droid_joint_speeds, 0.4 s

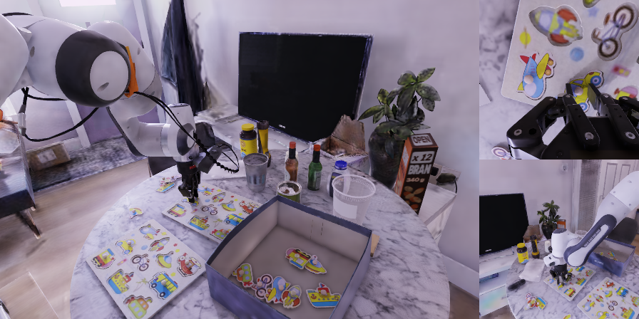R joints 8 54 15 -92 -20 144 -82, 630 243 20, 0 0 -100, -92 -40 0, 29. Camera 147 -421 599, 66 58 -48, 64 -77 -6

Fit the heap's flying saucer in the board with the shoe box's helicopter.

[-0.04, -0.45, 0.12, -0.49, -0.02, 0.03, -0.10, 0.74]
